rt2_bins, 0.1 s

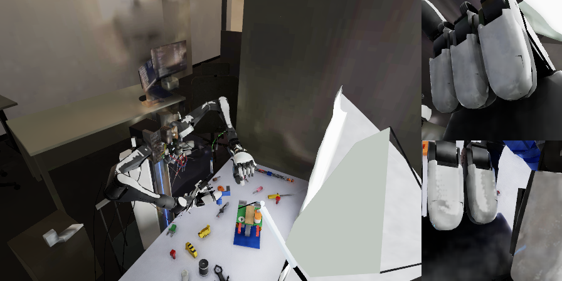R 347 -21 226, 88 47 -6, 41 -71 58, 18, tips 34 95 73, 35 51 78, 22 77 10, 38 76 -3, 52 74 -17. L 418 63 267, -3 -74 -67, 61 -54 57, 38, tips 32 -100 75, 33 -36 78, 21 -71 12, 36 -70 -1, 51 -70 -13. Camera 782 -809 1092, -45 72 -53, 85 53 0

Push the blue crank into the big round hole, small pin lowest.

0 128 128 127 128 128 128 255 128 128 128 128 128 128 128 128 128 128 128 128 128 128 128 128 126 127 130 125 124 159 128 128 128 128 128 128 128 128 128 128 128 128 128 128 128
